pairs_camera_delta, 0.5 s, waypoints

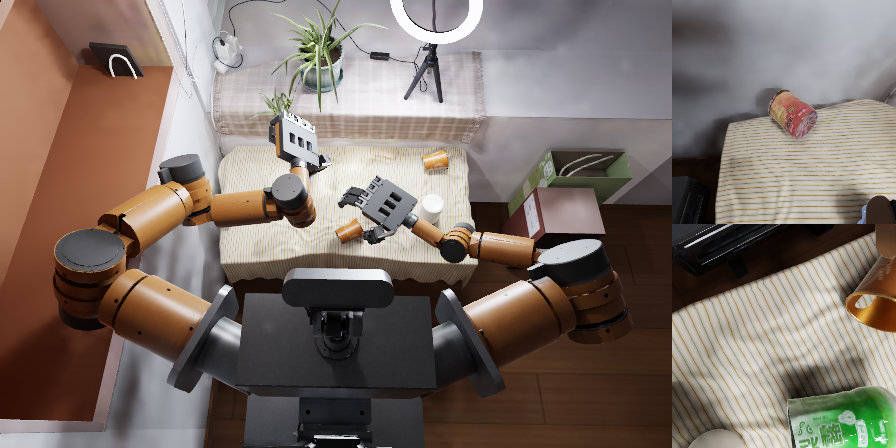R 83 -11 1407, -22 41 88, 30 89 -34, 101, tips -94 -61 159, -141 -168 149, -117 -189 147, -37 -90 43, -19 -109 34. L -152 -214 1362, -48 35 80, -52 -85 6, 118, tips -95 57 161, -154 182 141, -129 204 139, -37 90 42, -19 109 34. Camera 1391, 1 -42 -91

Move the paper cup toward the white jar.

R: position x=-19 y=+11 z=+9 rotation rx=-3.7 ry=-1.8 rz=+1.6 grip=-1 thumb thumb_x=+1 thumb_y=+1 thumb_z=+0 index index_x=+0 index_y=+0 index_z=+0 middle middle_x=+0 middle_y=-1 middle_z=+0 ring ring_x=+0 ring_y=+0 ring_z=+0 little little_x=+0 little_y=+0 little_z=+0 | L: position x=+0 y=+0 z=+0 rotation rx=-0.1 ry=+0.0 rz=+0.0 grip=-1 thumb thumb_x=+0 thumb_y=+0 thumb_z=+0 index index_x=+0 index_y=+0 index_z=+0 middle middle_x=+0 middle_y=+0 middle_z=+0 ring ring_x=+0 ring_y=+0 ring_z=+0 little little_x=+0 little_y=+0 little_z=+0
